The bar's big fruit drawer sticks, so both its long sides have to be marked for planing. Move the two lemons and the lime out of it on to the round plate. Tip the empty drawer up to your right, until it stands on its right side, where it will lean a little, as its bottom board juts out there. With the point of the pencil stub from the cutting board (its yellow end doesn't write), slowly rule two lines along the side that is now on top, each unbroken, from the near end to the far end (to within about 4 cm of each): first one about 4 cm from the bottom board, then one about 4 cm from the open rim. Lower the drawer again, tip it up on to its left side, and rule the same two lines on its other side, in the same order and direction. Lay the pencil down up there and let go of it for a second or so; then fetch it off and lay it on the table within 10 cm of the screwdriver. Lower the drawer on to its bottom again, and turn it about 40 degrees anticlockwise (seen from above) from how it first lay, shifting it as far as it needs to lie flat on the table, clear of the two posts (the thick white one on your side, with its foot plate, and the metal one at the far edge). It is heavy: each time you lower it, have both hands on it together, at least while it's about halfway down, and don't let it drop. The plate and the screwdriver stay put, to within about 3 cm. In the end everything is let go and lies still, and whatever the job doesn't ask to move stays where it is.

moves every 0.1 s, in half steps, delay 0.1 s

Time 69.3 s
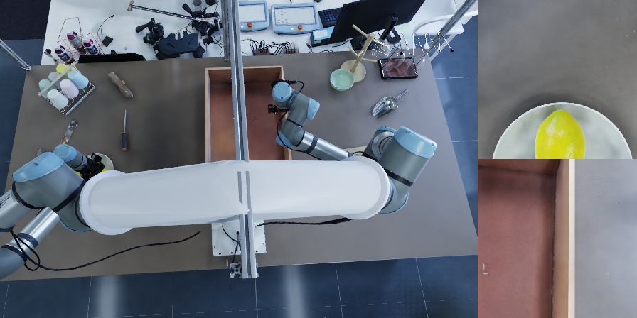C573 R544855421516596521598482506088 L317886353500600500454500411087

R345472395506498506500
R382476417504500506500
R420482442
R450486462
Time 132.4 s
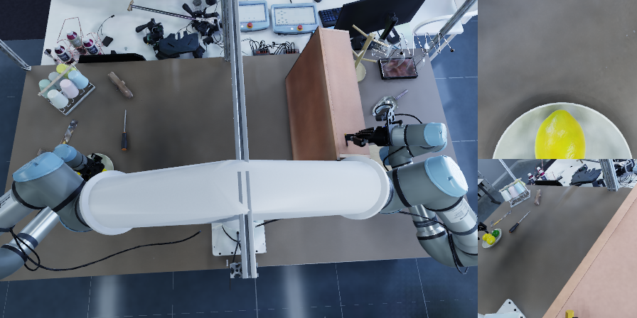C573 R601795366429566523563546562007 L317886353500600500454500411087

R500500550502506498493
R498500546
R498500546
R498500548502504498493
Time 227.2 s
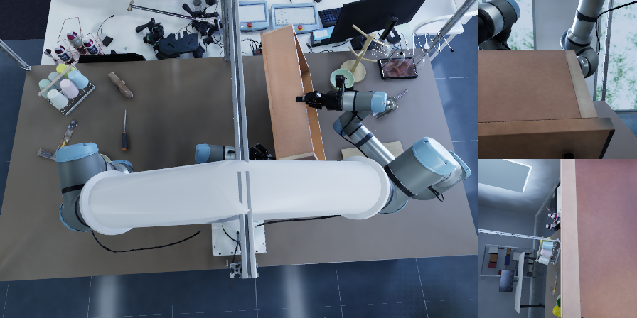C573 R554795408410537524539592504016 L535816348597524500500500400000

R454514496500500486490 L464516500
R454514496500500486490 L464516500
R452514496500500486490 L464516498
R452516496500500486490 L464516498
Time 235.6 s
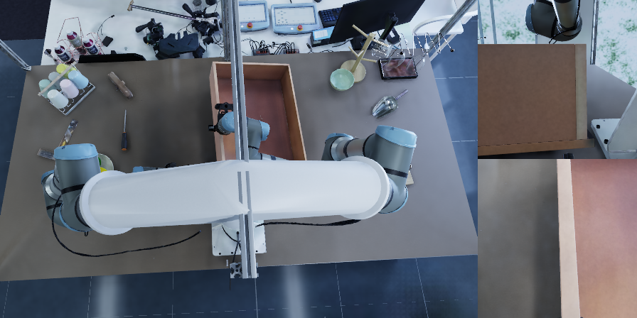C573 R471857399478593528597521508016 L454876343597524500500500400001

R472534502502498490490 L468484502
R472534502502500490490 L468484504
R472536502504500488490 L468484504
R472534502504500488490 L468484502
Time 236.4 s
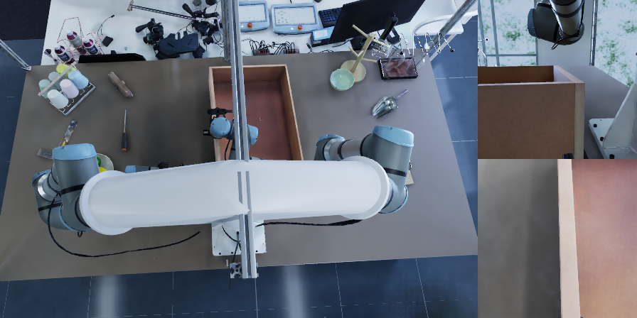C573 R466868399487595529599511509016 L447872343597524500500500400001

R478526502502500492490 L486458502
R478524502502500492490 L488460502
R480520502502500494490 L488462502
R482514504 L490472502
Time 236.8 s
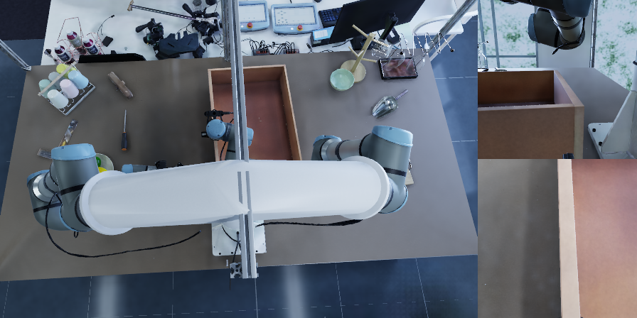C573 R464873399492595530599506509016 L445866343597524500500500400001

R484508504 L492474502500500500540
R486504504502500498490 L496476502500500500540
R486502504 L496476502500500500540
R488500504 L498476502500500500540
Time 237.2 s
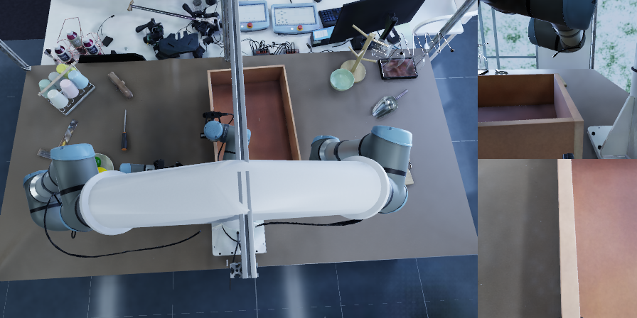C573 R463875399493595530600504509016 L444864343597524500500500400007

R488498504 L498478502500500500537
R488498504502500500490 L498480502500500500523
R488498504 L498482502500500500510
R488496504 L498484502500500500510
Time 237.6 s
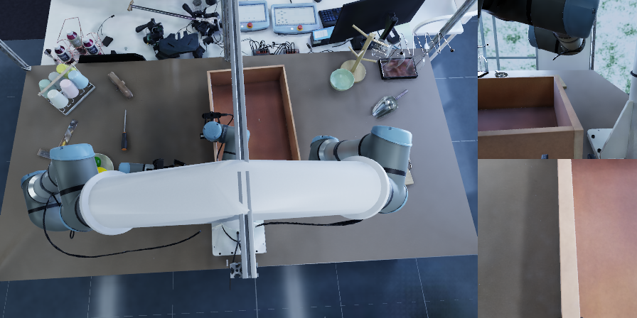C573 R463876399494595530600503509016 L444861343597524500500500400045

R488496504500500500490 L498484502
R488494504 L498486502
R488494504 L498488502
R490494504 L498488502
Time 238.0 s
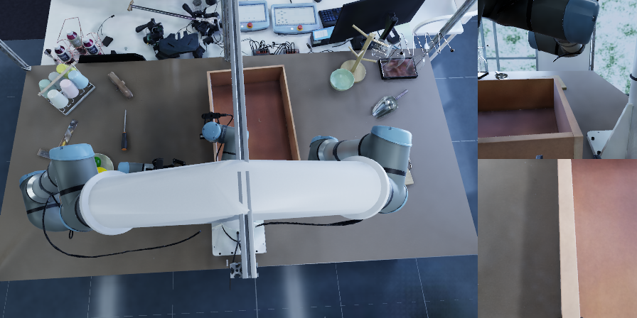C573 R463877399495595530600502509016 L444859343597524500500500400051

R490492504 L498490502
R490492504502500500490 L498492502
R490492504 L498494502
R490494504 L500496502
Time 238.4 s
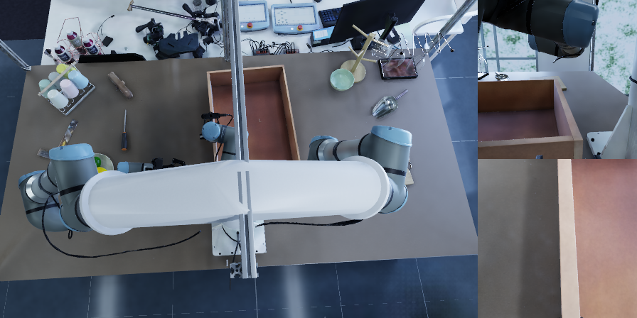C573 R463877399496595530600502508016 L444858343597524500500500400051

R490496504
R490498502
R490500500500500500490
R492500500
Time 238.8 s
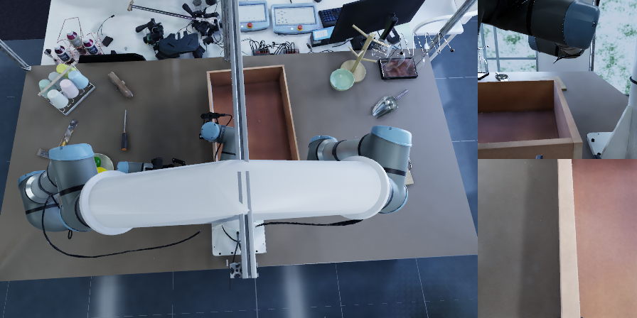C573 R462877399496595530600501508016 L444858343597524500500500400051

R492502500
R492502498500498500490
R492504498
R492502498
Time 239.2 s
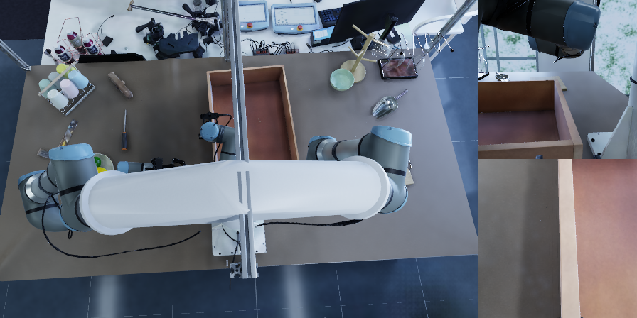C573 R462878399497595530600501508016 L444858344597524500500500400051

R494500498
R494500498
R496500498
R496500496
R496500496
R496500496
R496500496
R496500496
R496500496
R496500496
R496500496
R496500496
R498502498
R498502498
R498504498
R500506498
R500506498
R500506498
R500504498500500500532
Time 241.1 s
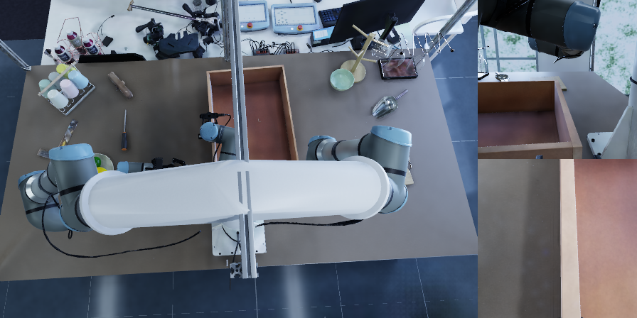C573 R461878400496595531600501509016 L444858343597524500500500400051

R502504498500500500532
R502504498500500498532
R502506498500500498532
R504506496498500498524
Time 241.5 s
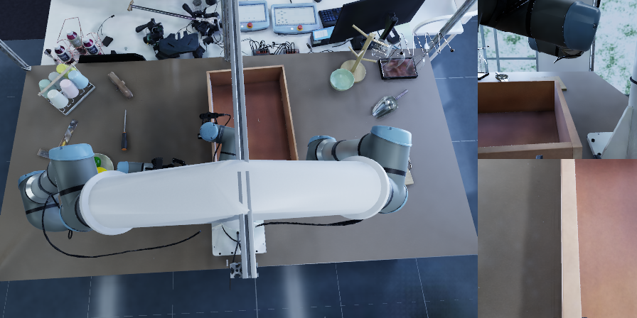C573 R461878400496595531600501509032 L444858343597524500500500400051

R504508496498500498509
R504506498
R502504498
hold
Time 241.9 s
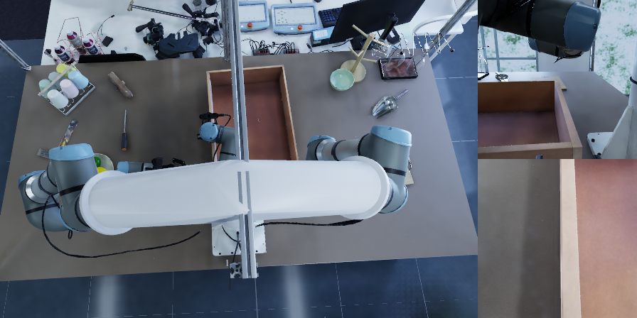C573 R461878399497595531600500509048 L444858343597524500500500400051

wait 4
R500488498
R500476494
R500466490
R500456486
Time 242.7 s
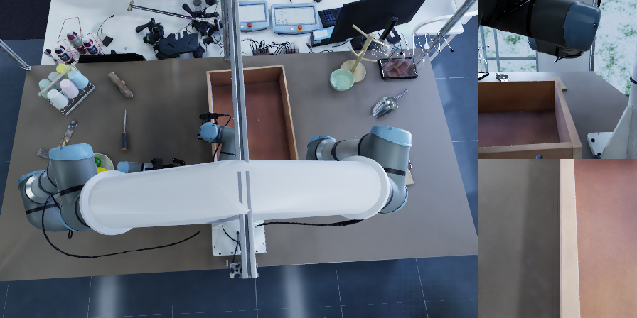C573 R461878399497595530600500509048 L444858343597524500500500400051

R498464488
R496460488
R496460486
R496456486
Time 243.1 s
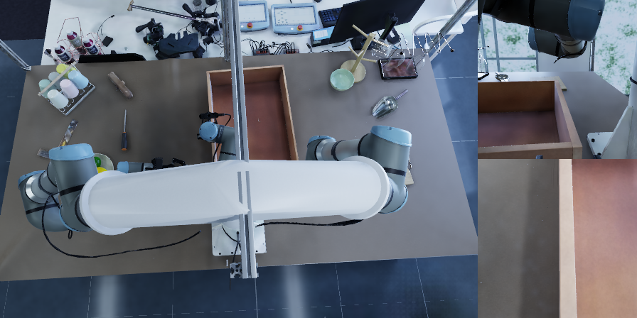C573 R462874398497595530600500509048 L444858343597524500500500400051

R496452484
R496460488
R498472490
R498482494
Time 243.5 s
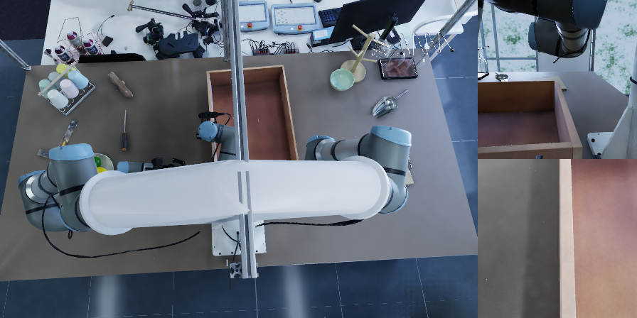C573 R461869396497595530600500509048 L444858343597524500500500400051

R498488496
R496492498
R496494498
R496496498
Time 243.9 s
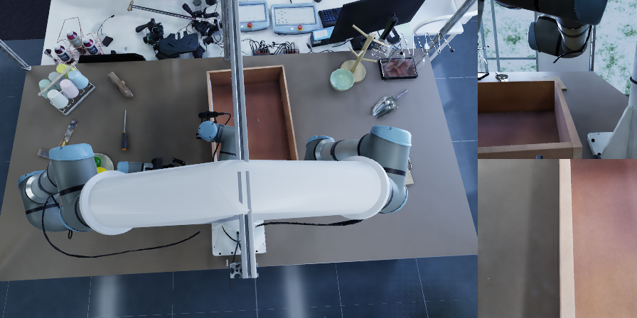C573 R462868396497595530600500509048 L444858343597524500500500400051

hold
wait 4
R516490516500506502500
R560458554500518506500
R623412605498536512500
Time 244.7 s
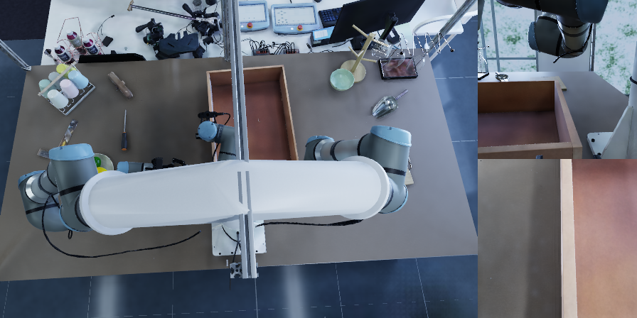C573 R461866396497595531600501509048 L444858343597524500500500400051

R699358651498556520500
R677376629498550518500
R725336637498560524500
R673374597498546518500
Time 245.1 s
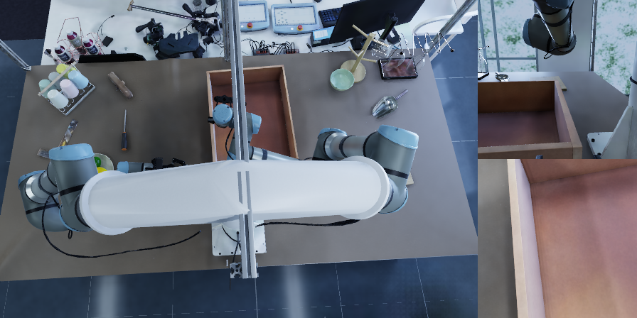C573 R478853410496595531599507491048 L444858343597524500500500400051

R717338595498556524500
R668376567500544518500
R708344559500552524500
R660382539500540518500
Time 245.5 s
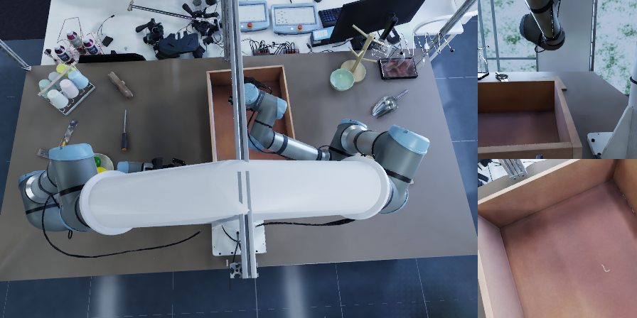C573 R501836422494595531594516470048 L444858343597524500500500400051

R684360529500546524500
R682360515500546524500
R660378507500540522500
R618410501500530516500
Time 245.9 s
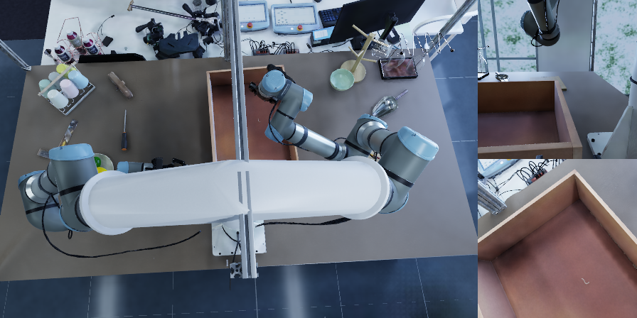C573 R522819426491594533585525453048 L444858343597524500500500400051

R574446498500518510500
R542472498500510504500
R522488500
R512494500
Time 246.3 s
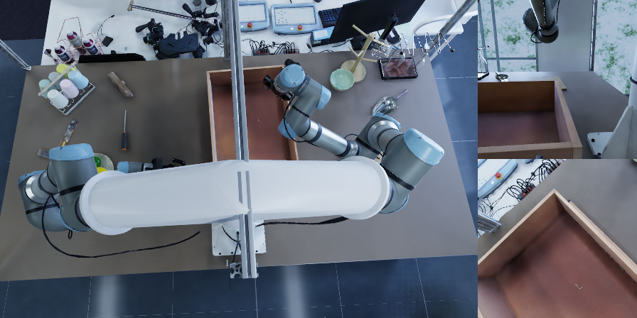C573 R533811426489593534579529446048 L444858343597524500500500400051

R508498502
R506500502
hold
hold
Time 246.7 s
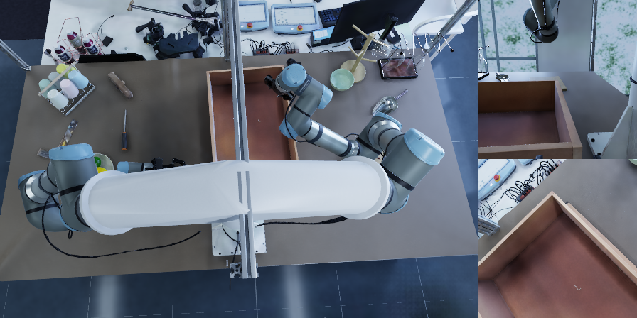C573 R534810426489593534578529445048 L444858343597524500500500400051

hold
R504510502498502502500
R522532510496510502500
R552568522492522504500
R592612532486536506500
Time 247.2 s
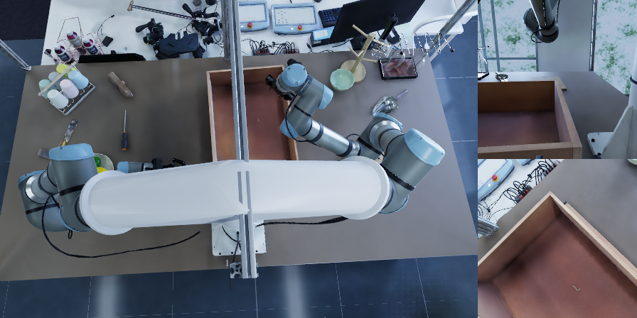C573 R535812426489594533577529443048 L444858343597524500500500400051

R640654539482550508500
R690694539478564510500
R660658529482554508500
R700680517480564508500
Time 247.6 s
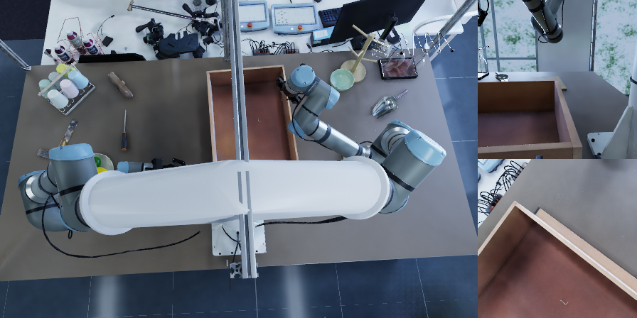C573 R553831431493596528562526426048 L444858343597524500500500400051

R742696497478572510500
R700658493482560508500
R748676469480570508500
R686628471486552506500
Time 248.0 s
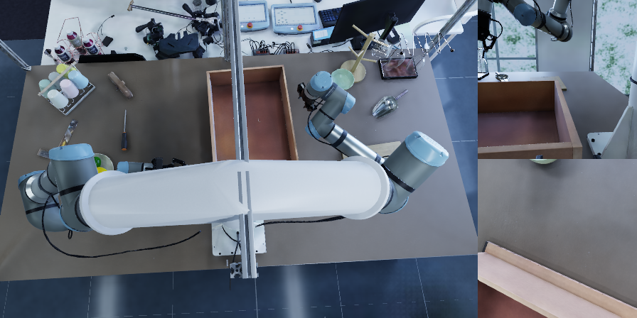C573 R578852432496598521539521410048 L444858343597524500500500400051

R736646443482564506500
R682608453486548504500
R734626421484562506500
R680594433488548504500
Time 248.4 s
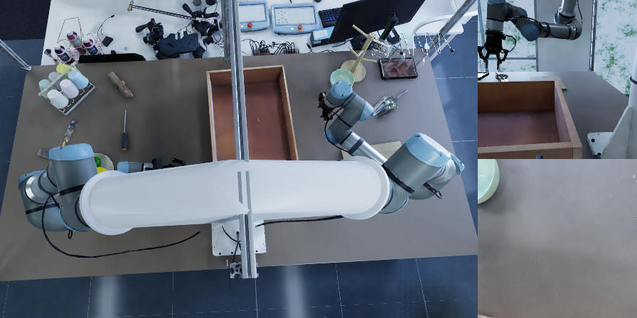C573 R604868426498599515516515402048 L444858343597524500500500400051

R731608399484560504500
R676580417488546504500
R717588383486558504500
R741586351484564504500
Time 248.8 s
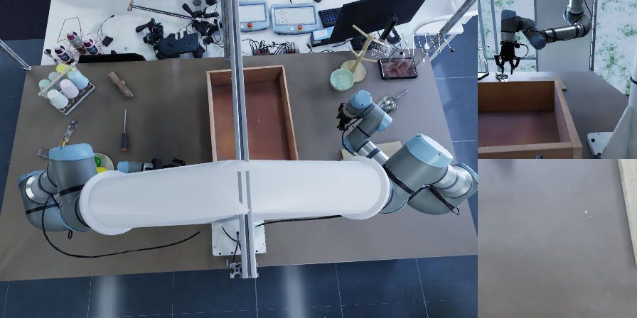C573 R628879416500600509494509401048 L444858343597524500500500400051

R697568375488552502500
R705562355486556502500
R691550351488552502500
R673540355488548502500
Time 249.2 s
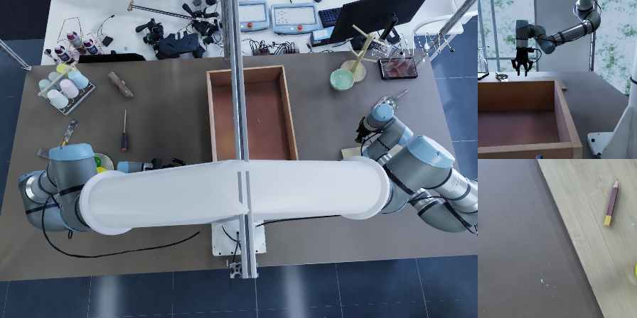C573 R651887401500600504473504404048 L444858343597524500500500400051

R639530379492540500500
R592518415494526500500
R554510448496516500500
R526506474498508500500
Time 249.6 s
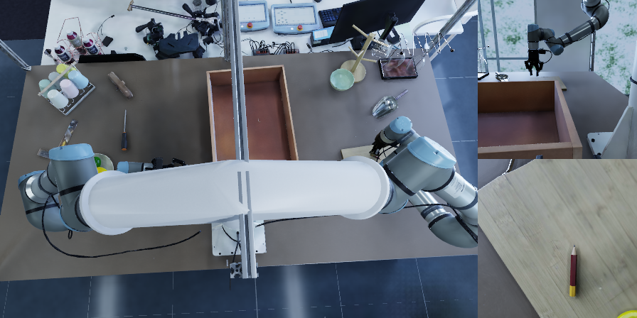C573 R669891386500600500457500410048 L444858343597524500500500400051

R512502488
R504502494
hold
hold
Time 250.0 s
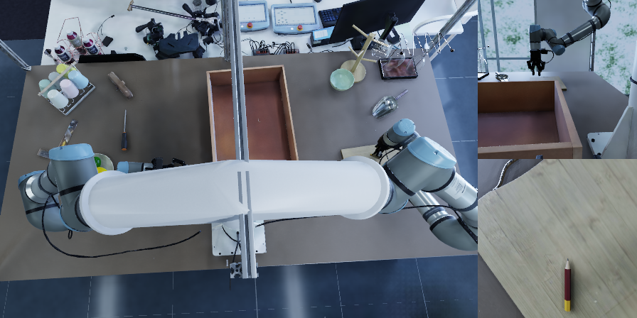C573 R671891384500600500454500411048 L444858343597524500500500400051

hold
hold
hold
R506510498500500500478
R510518496500500500478
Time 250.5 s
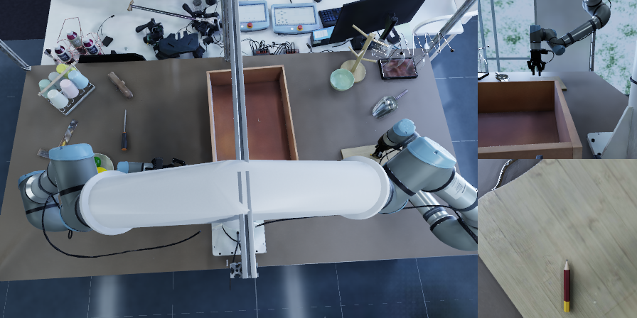C573 R671892384500600500454500411048 L444858343597524500500500400051

R514524494500500500478
R512522494
R512522494500500500491
R512522496
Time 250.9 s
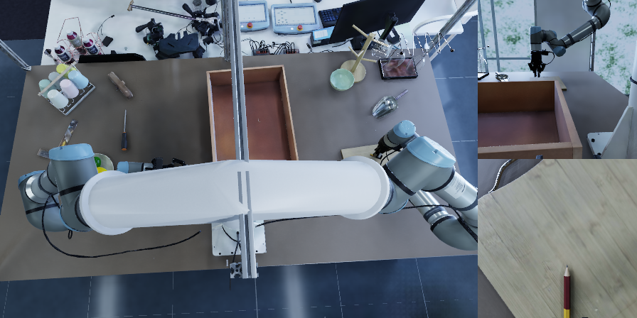C573 R673894383500600500454500411026 L444858343597524500500500400051

R512524496
R510524496
R510522496
R508520496
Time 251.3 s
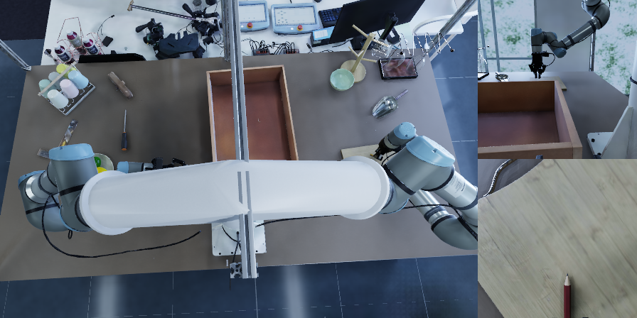C573 R674897382500600499454500411026 L444858343597524500500500400051

R508518498
R506516498
R506514498
R504514500
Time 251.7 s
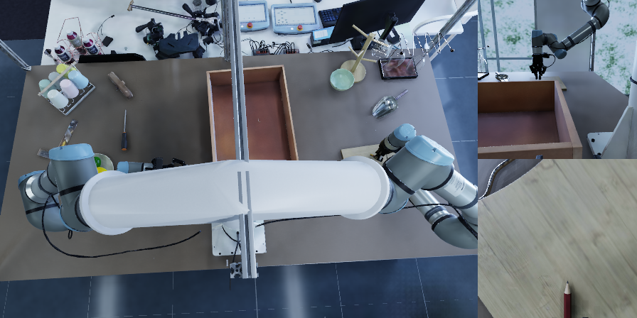C573 R675899381500600499454500411026 L444858343597524500500500400051

R502512500
R500512502
R498510502
R498510502
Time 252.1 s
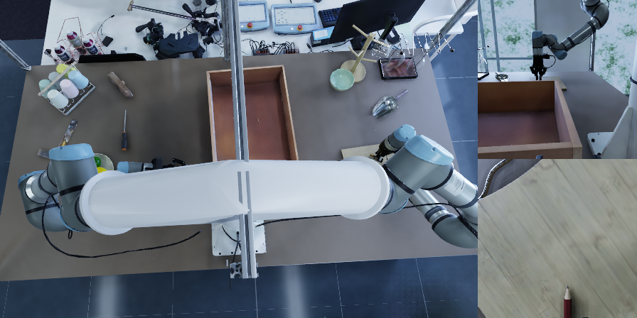C573 R676901381500600499454500411026 L444858343597524500500500400051

R498510504
R498508504
R498508504
R498506502
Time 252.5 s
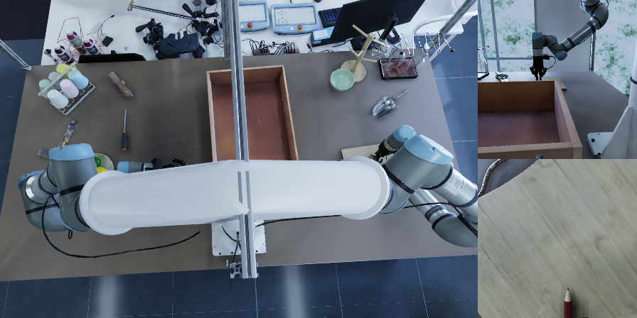C573 R676902381500600499454500411026 L444858343597524500500500400051

R498506502
R498506502
R498506504
R498506504
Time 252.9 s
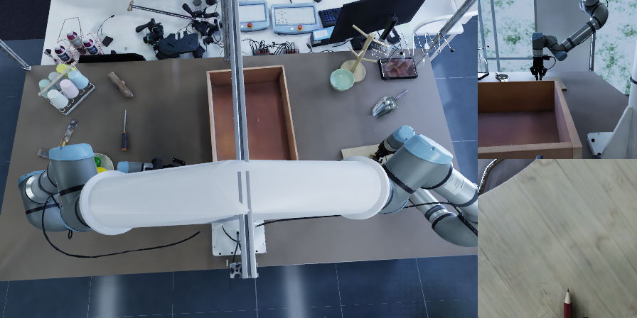C573 R676903381500600499454500411026 L444858343597524500500500400051

R498506504
R498506504
R498506502
R498506502
